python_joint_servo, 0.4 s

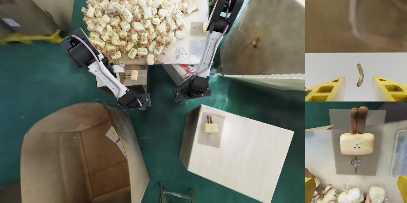R joints -25 157 145 -75 -1 79, 477 -401 132, 5 -1 -100, -97 24 -5, 94. L joints 27 127 50 -13 -3 114, 256 324 7, -2 5 -100, -100 -6 2, 30. Camera -115 23 866, 14 5 -99, -16 -98 -8
right.servo_j([-0.441, 2.732, 2.527, -1.316, -0.013, 1.373])
right.gripper.move(0.094)
left.servo_j([0.476, 2.213, 0.875, -0.227, -0.057, 1.991])
left.gripper.move(0.030)

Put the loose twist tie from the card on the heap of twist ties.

left.servo_j([0.474, 2.217, 0.866, -0.222, -0.046, 2.001])
left.gripper.move(0.000)
